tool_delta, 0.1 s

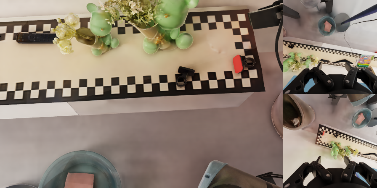R 230 448 313, -19 87 46, -92 0 -38, 87. L -386 473 137, -10 92 38, -97 0 -25, 88. Camera 890, -2 95 32, 100 2 0

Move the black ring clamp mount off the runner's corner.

L451389566506511513500
